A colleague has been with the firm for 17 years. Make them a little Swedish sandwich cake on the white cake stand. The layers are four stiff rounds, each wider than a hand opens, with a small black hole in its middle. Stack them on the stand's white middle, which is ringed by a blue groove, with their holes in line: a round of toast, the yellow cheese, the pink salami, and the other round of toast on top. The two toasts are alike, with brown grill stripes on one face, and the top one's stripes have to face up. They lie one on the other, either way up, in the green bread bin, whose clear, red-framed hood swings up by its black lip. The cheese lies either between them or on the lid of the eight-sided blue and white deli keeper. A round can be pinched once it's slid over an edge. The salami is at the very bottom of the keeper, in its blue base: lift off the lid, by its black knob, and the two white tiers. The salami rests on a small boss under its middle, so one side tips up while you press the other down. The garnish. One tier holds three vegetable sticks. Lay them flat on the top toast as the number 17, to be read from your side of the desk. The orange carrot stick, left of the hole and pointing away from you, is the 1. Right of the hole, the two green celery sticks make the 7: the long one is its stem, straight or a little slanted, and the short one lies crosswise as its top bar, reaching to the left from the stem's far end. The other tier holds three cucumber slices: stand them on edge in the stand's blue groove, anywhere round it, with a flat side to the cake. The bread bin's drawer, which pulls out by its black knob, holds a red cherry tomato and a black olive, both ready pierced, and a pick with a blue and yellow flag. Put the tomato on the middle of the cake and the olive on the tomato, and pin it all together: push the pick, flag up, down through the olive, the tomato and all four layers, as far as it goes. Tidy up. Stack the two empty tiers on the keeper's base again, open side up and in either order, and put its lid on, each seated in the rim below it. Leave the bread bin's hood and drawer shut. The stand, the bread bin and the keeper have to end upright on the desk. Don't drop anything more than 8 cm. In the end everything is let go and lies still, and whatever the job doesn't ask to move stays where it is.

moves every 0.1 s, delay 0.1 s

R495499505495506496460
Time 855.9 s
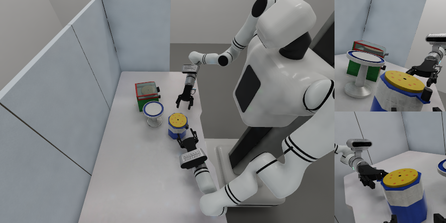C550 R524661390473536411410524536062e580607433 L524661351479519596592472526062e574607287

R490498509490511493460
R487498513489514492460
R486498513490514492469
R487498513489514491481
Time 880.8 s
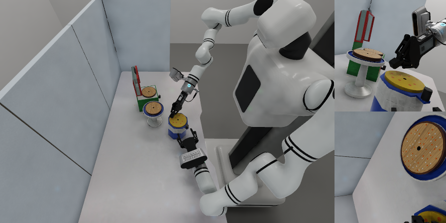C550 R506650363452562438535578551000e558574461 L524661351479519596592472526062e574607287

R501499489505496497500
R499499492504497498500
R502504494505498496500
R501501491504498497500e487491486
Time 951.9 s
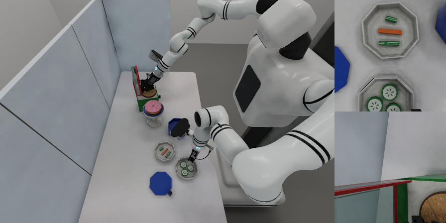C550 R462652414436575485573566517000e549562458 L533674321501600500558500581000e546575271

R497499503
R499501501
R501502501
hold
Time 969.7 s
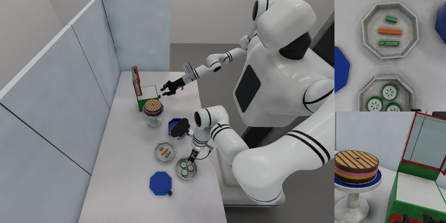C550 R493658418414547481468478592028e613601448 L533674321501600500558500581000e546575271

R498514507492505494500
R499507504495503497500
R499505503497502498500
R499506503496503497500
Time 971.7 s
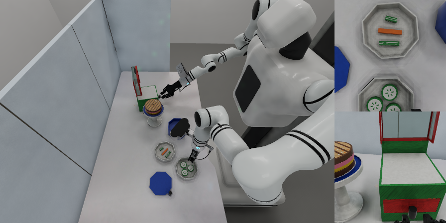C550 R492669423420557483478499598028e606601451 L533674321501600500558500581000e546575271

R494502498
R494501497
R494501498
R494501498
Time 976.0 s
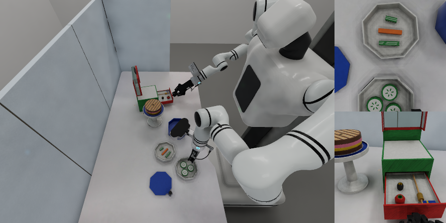C550 R510670427420557482478500597013e621594453 L533674321501600500558500581000e546575271

hold
hold
hold
R500500500500499500516 L498507502500500501514
R500500500500499500516 L495515505500500501514
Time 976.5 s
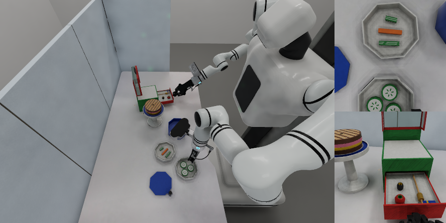C550 R511670427420557482477499597014e622594453 L533675321500600500558500581001e546576272

R501489500500500500513 L498516504500500500512
R502479500 L500513503
R502485501 L501508501
R502492502501501496500 L501503501
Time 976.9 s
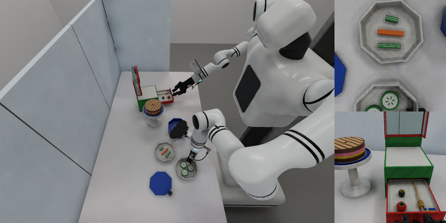C550 R511665426420557481477499597028e622592455 L532680322500600500558500581014e546578274

R500490498501501494500
R495490492501499492500
R495497491502499490500
R494497492503499492500
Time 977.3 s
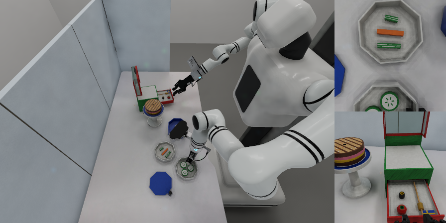C550 R511662425426565483478500598028e619590460 L532680322500600500558500581014e547579274

R495499492502499494500
R496500494501500494500
R497500494501500495500
R496499494501499495500
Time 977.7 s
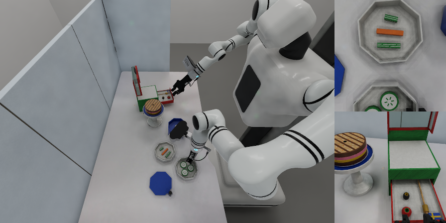C550 R509661423432572485478499597028e610590463 L532680322500600500558500581014e547579274

R496499495501500495500e478498507
R495498495501500496500
R498499497
hold
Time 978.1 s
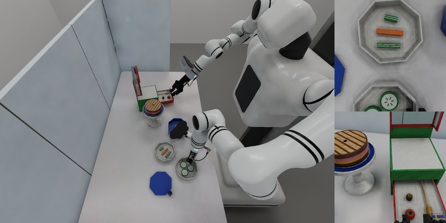C550 R508661421437576486478499597028e603590464 L532680322500600500558500581014e547579274

hold
hold
hold
L500500500500500500486
L500500500500500500486
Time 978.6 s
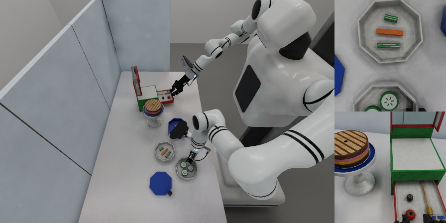C550 R508661421437576486477499597028e602590465 L532680322500600500558500581010e547579274

L500500500500500500495
hold
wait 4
L500487501
L500475502
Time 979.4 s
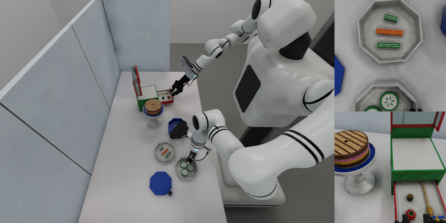C550 R508661421437576486477499597028e602590465 L533680322500600500558500581003e546578274

L496473510
L495478515499502500498
L495480526500504500498
L495481531500503500498
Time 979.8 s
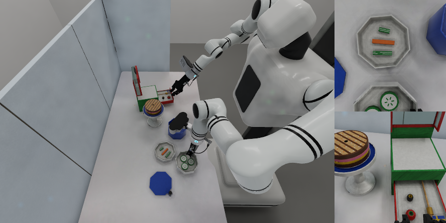C550 R508661421437576486477499597028e602590465 L532670327500600500560500580003e543574277

L495482533500503500498
L498488521e495501519
L498490522500503500498e496502520
L497490527499503500498
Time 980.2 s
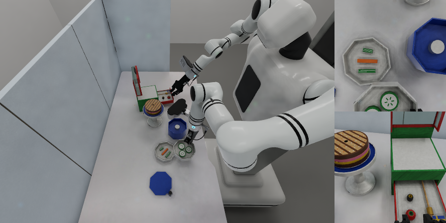C550 R508661421437576486477499597028e602590465 L530664338500600500562500578003e539573287

L496486536500504500498
L499491523
L498495523500503500498
L496496529500503500498
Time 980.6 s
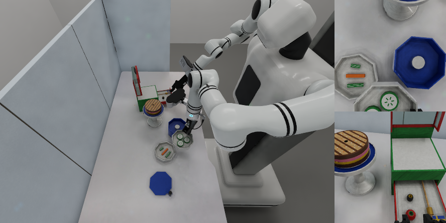C550 R508661421437576486477499597028e602590465 L528660348500600500566500576003e537571297

L496494538501504500498
L499496525
L499498524500502500498
L497500526500502500498
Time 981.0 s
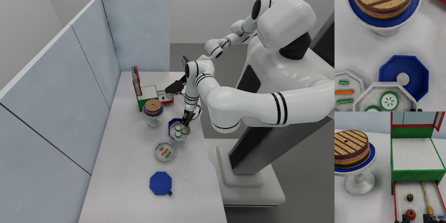C550 R508661421437576486477499597028e602590465 L526659359500600500568500573003e537570308

L499499529500503500498
L500499523
L500499518500502500498
L500502514
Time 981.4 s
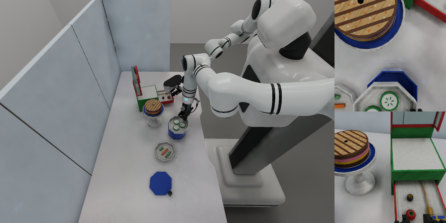C550 R508661421437576486477499597028e602590465 L525659369500600499571500571003e538568318

L500504511
L500502507
L501503504
L500505502
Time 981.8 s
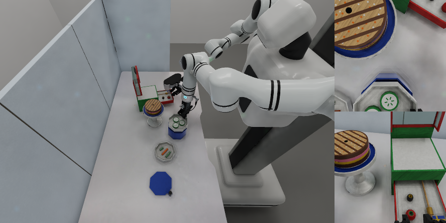C550 R508661421437576486477499597028e602590465 L525660372500600500571500570003e540568322

L500506501e499496502
L500507500e499495501
L498504503501500500498
L498503501
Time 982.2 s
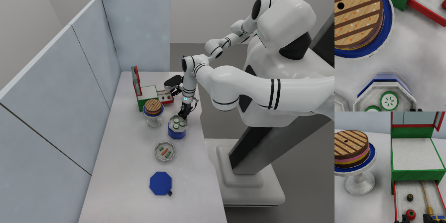C550 R508661421437576486477499597028e602590465 L525663373500600500572500570003e540568323

hold
hold
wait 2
L499502500
L499504500
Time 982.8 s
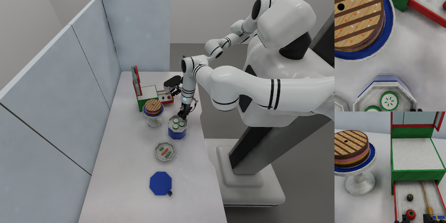C550 R508661421437576486477499597028e602590465 L525663373500600500572500570003e540568323

L500505499
L500506500
L499504500
hold
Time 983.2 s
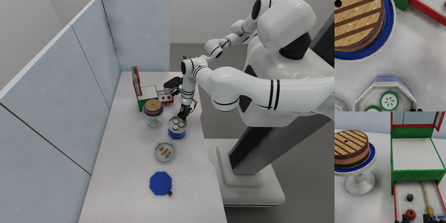C550 R508661421437576486477499597028e602590465 L525665373500600500572500570003e541569324

hold
hold
L500501500500500500514
L500501500500500500511
L500500499500500500507
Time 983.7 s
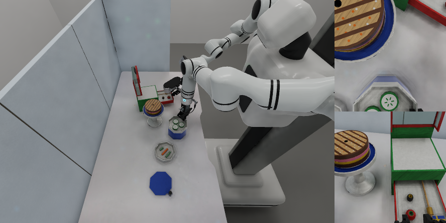C550 R508661421437576486477499597028e602590465 L525665373500600500572500570009e541569324

hold
hold
hold
L499488499
L499476499
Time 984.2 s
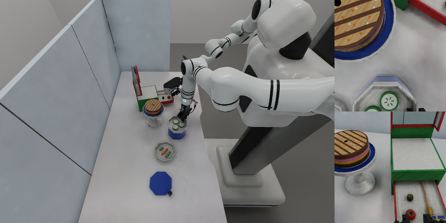C550 R508661421437576486477499597028e602590465 L525665373500600500572500570013e540569323

L494479494503500503500
L490487489505501505500
L483495477507501507500
L478497472510500510500
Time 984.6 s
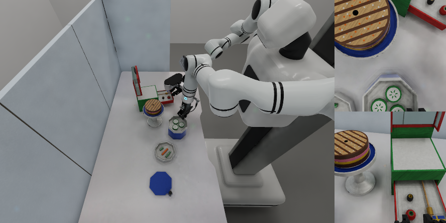C550 R508661421437576486477499597028e602590465 L523658370496600505573500569013e537566314

L480499473509499508500
L480499473510500509500
L479499471511500510500
L481500472509499508500
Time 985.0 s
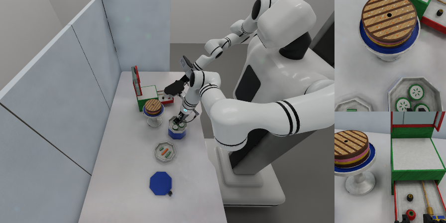C550 R508661421437576486477499597028e602590465 L516658360483596520574499568013e536568292

L480502473509499509500
L480505471511501510500
L484505472509500508500
L484511473509499508500
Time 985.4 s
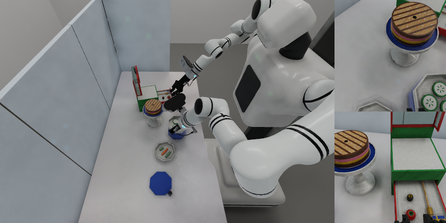C550 R508661421437576486477499597028e602590465 L508659350471590533574500567013e544572272

L485516477510500509500
L486520473509499508500
L489517480507499506500
L491516485506499504500
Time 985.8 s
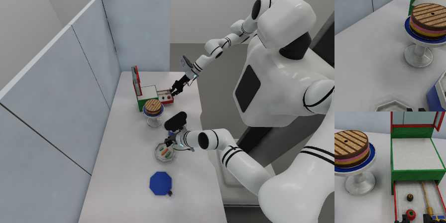C550 R508661421437576486477499597028e602590465 L502665341460580545575500566013e556577260

L493513490505500504500e515511494
L495510491504500503500e513509496
L498509495504499502500
L497507496503499502500
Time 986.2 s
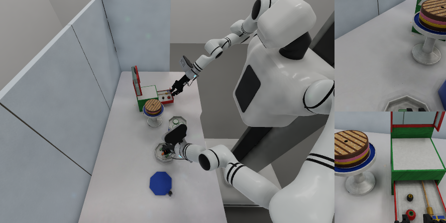C550 R508661421437576486477499597028e602590465 L499670336456575550575500566013e562580257

L498506497
L498504498502500501500
L497504498
L497504497502500502500
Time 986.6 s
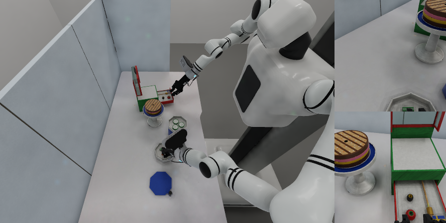C550 R508661421437576486477499597028e602590465 L498672335455573551575500566013e563581257

L497503498
L500503499
hold
hold
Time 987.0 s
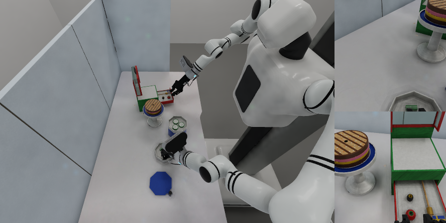C550 R508661421437576486477499597028e602590465 L498673334453571552575500566013e563582257

hold
hold
L495502506501500500518
L492505510501500500518
L492504512501500501512
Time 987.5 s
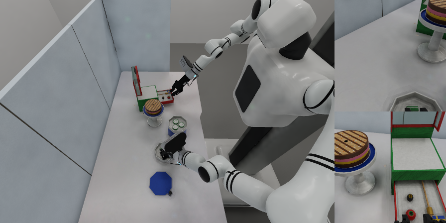C550 R508661421437576486477499597028e602590465 L496674334453571552575500567024e562582258

L495504510
L497505506
L498506504
L499504503
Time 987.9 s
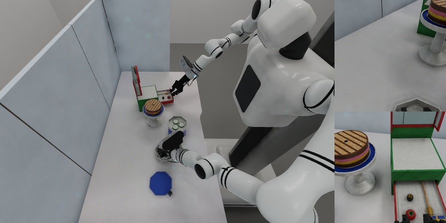C550 R508661421437576486477499597028e602590465 L494676337453570553575500567031e560584261

L500504502
L500505501
L500507501
L500504502
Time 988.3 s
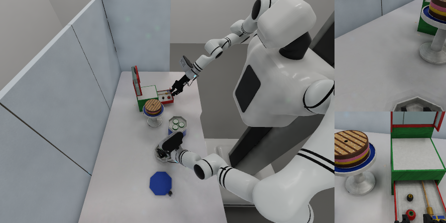C550 R508661421437576486477499597028e602590465 L494679338453571553575500567031e560585263

hold
hold
hold
hold
L500500500500500500484
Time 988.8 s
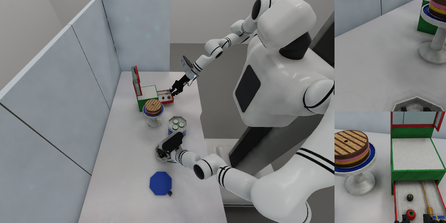C550 R508661421437576486477499597028e602590465 L494679338453570553575500566031e560585263

L500500500500500500484
L500500499500500500490
L500500499500500500494
L500500499500500500494
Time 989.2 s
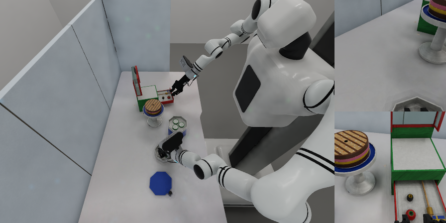C550 R508661421437576486477499597028e602590465 L494679338453570553575500566021e560585263

L499500499500500500494
L499500499500500500504
hold
L500485500
L500470502
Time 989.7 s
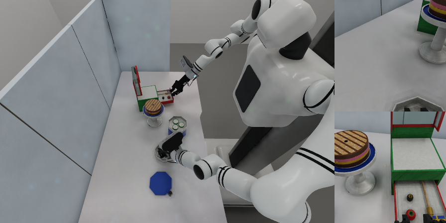C550 R508661421437576486477499597028e602590465 L494678338453570553575500566021e560586263

L498464510499494500500
L498467516499489499500
L506469531500486498500
L502464539500483499500
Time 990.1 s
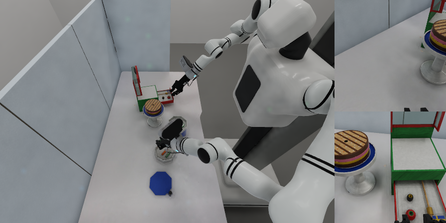C550 R508661421437576486477499597028e602590465 L492663342447571547566501575021e566591264

L501458547501483500500e504538563
L500457547501483500500e491525570
L499459550502482500500
L496459550502483501500
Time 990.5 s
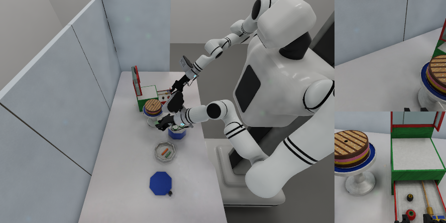C550 R508661421437576486477499597028e602590465 L491648357437572530542499591021e565601286

L488469543499487503500
L485482539498489502500
L489491534499490500500
L489497534500490500500
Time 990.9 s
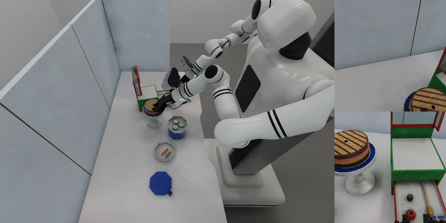C550 R508661421437576486477499597028e602590465 L485638372431571515521500598021e550590308

L488502531500490500500e491467547
L490502529499493500500
L489499523499495501500
L494499517500497501500
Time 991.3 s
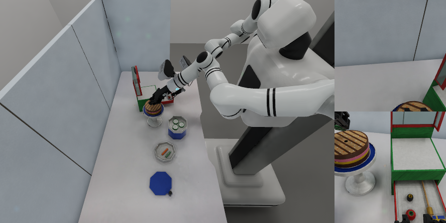C550 R508661421437576486477499597028e602590465 L479639382430571504506500600021e547579326

L496501514500498501500
L496504511500498500500
L496502511500498500500
L499503507e504485515
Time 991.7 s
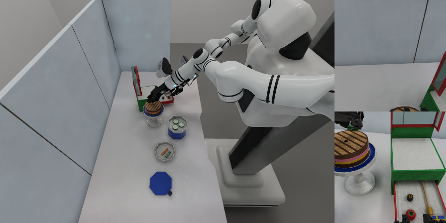C550 R508661421437576486477499597028e602590465 L477640386430571501501500600021e547570334

L500503506
L500506502
L500506502
L501507503
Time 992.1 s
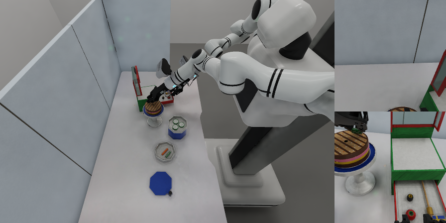C550 R508661421437576486477499597028e602590465 L476642387429571500500500600021e548567338

L501504503
L502502503
L501501502
L501500502
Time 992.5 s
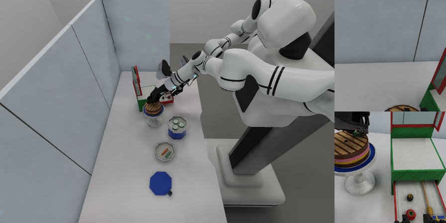C550 R508661421437576486477499597028e602590465 L476644387429571500500500600021e549565340

hold
hold
hold
L501500501500500500514
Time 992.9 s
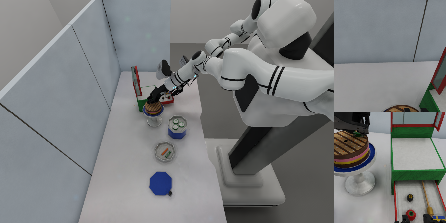C550 R508661421437576486477499597028e602590465 L476644387429571500500500600021e549565340

L501500501500500500509
L500501500500500500505
hold
hold
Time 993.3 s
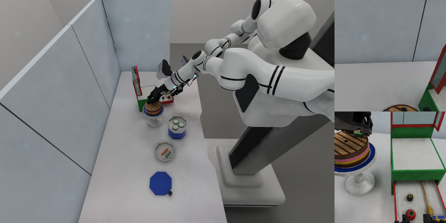C550 R508661421437576486477499597028e602590465 L477644388429571501501500600030e549564340

hold
L501489499
L501478499
L501477495500497500500
L504483491500495500500
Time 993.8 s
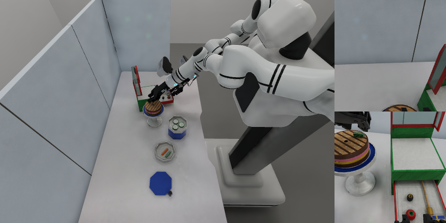C550 R508661421437576486477499597028e602590465 L478639387430571500500500600030e547562339

L516492485501491499500
L524496478501487498500
L519498482500491498500
L517501482500491499500
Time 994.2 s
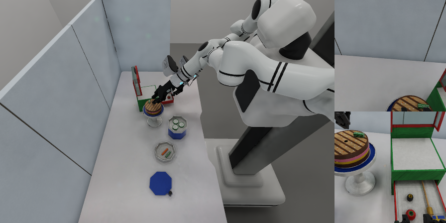C550 R508661421437576486477499597028e602590465 L485637381432573492486499599030e546559338

L520504476501487498500e500494501
L519505478500489497500e500493502
L514507479500490498500
L511513474501488499500
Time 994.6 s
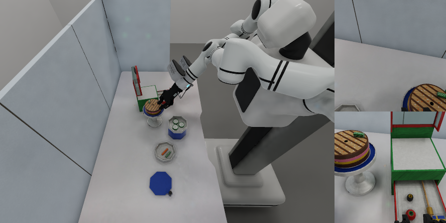C550 R508661421437576486477499597028e602590465 L492639372436575482470498596030e546558338

L513518473501489498500
L511521474500490498500
L509523474500489498500
L509525473500489497500
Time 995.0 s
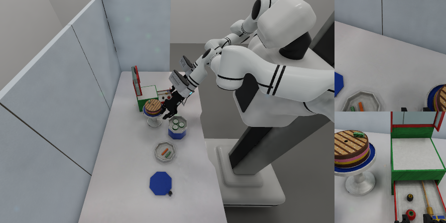C550 R508661421437576486477499597028e602590465 L497646362442577473455497589030e545562336

L505515483500494498500
L505515483500493499500
L506520478501491499500e499507495
L508525473501489497500e499510493
